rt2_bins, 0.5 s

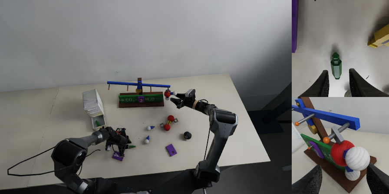R 466 -242 134, 63 74 -22, 67 -67 -32, 59. L 213 79 31, -2 -41 -91, 100 -8 1, 27. Camera -87 -25 983, 56 -3 -83, -9 -100 -3

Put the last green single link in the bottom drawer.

0 128 128 128 128 128 128 103 128 125 120 128 128 128 184
